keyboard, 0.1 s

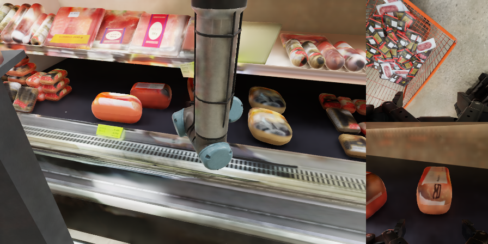R 78 472 848, -17 43 88, 98 -1 19, 88. L -641 -288 -279, -47 88 -8, 14 -2 -99, 87. Camera 508, 0 55 83, 100 0 0

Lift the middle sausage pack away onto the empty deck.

R> a1 w6 e1
